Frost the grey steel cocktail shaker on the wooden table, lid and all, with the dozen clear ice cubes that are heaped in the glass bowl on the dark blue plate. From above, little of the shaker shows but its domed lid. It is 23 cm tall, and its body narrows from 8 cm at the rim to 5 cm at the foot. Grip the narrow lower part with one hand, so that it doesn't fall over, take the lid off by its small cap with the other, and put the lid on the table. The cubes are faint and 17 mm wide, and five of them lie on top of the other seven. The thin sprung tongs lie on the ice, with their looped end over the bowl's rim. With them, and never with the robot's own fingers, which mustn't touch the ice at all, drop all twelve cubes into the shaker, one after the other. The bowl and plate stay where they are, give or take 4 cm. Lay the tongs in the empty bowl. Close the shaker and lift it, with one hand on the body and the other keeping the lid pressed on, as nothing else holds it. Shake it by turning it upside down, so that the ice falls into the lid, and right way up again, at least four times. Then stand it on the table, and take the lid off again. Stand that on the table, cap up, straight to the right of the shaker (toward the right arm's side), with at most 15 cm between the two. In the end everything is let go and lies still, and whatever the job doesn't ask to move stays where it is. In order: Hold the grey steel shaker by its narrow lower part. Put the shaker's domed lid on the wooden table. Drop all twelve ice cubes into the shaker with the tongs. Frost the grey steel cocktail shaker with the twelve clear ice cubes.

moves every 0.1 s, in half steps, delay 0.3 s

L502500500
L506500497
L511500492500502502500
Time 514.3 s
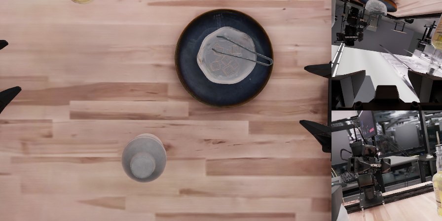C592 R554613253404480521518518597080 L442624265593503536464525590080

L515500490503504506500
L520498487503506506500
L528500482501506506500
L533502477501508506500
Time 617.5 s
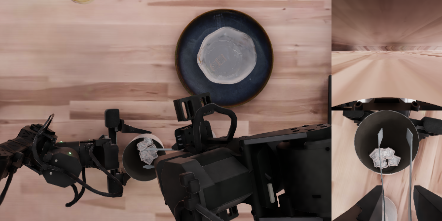C592 R507621229457590490476500597022 L496672224597525504496500600070

R549546602517480477500
R559546603515478476500
R567544600513476474500
R573542591508476473500
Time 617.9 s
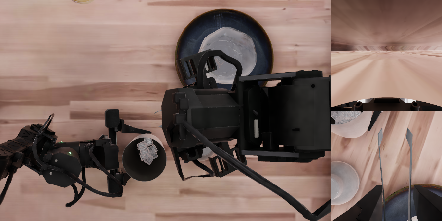C592 R514630248469595497465491593022 L496672224597525504496500600070

R576538578505478475500
R574532566501478478500
R568528553497480480500
R558522540496484484500
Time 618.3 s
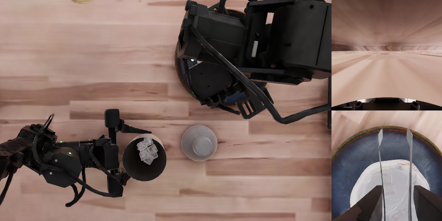C592 R525637266485599500451492587022 L496672224597525504496500600070

R546516528496488488500
R526508514497492494500
R511502505
hold
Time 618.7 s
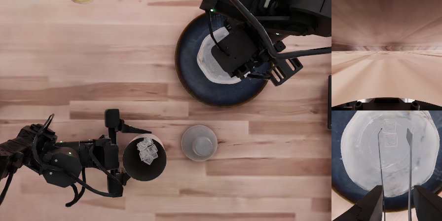C592 R540643278499600497438501579022 L496672224597525504496500600070

hold
hold
hold
R498518500
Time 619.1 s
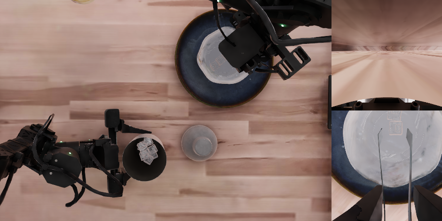C592 R542644279501600496436503577022 L496672224597525504496500600070

R495556505
R495586505
R498576502
R500536500
R500508500
hold
